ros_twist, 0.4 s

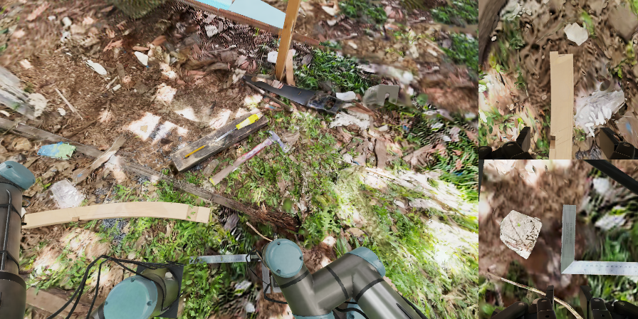R 139 -67 116, 0 -1 -100, -15 99 -1, 34. L 214 741 181, 0 0 -100, 98 22 0, 81. Camera 148 34 975, 35 3 -94, 7 -100 0

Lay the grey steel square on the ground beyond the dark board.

right_twist: {linear: {x: -0.091, y: 0.003, z: -0.123}, angular: {x: -0.01, y: 0.00, z: -0.08}}
right_gripper: {position: 0.034}
left_twist: {linear: {x: 0.000, y: 0.000, z: 0.000}, angular: {x: 0.00, y: 0.00, z: 0.00}}
left_gripper: {position: 0.080}
